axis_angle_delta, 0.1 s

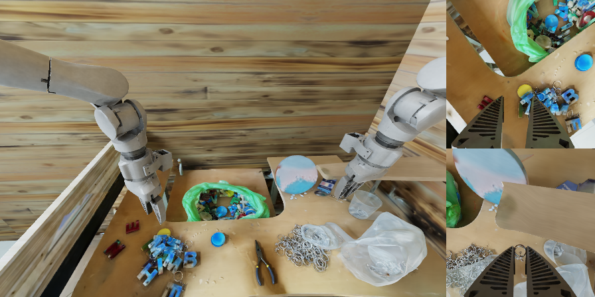R 327 -378 179, 17 3 -98, 26 -97 1, 22. L 257 247 154, 1 0 -100, -55 -84 0, 54. Base. Camera -114 22 645, 84 1 -54, 1 -100 0

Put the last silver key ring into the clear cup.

right position: 0.2 -4.3 0.1; rotation: 0.30 -0.45 0.84 1.5; gripper: 1.5
left position: 0.0 0.0 0.0; rotation: -0.96 0.17 -0.24 0.1; gripper: 5.5
base: 0.0 0.0 0.0
